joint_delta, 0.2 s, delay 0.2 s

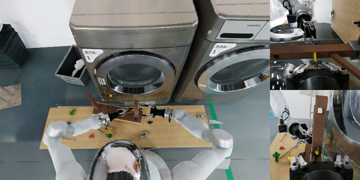R joints -8 38 -62 73 56 33 -37, 489 -75 315, 26 94 -21, 97 -24 10, 68. L joints -1 -53 92 -68 30 -13 -55, 503 -5 315, 36 -93 -1, 0 1 -100, 6. Camera 41 -41 1491, 47 1 -88, -3 -100 -2

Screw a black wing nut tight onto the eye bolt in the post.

R443474558547275555673501 L500497501498502498500494
